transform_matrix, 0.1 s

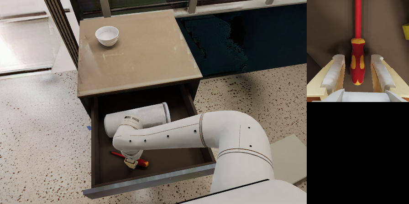R 435 72 -181, 0 0 -100, 85 -53 0, 51. Camera 152 48 669, 56 -13 -82, -23 -97 0
matrix: 0.532 0.847 0.000 0.435 0.847 -0.532 0.005 0.072 0.004 -0.003 -1.000 -0.181; gripper: 0.051

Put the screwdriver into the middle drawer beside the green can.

matrix: 0.530 0.848 -0.002 0.434 0.848 -0.530 0.001 0.071 0.000 -0.002 -1.000 -0.188; gripper: 0.050
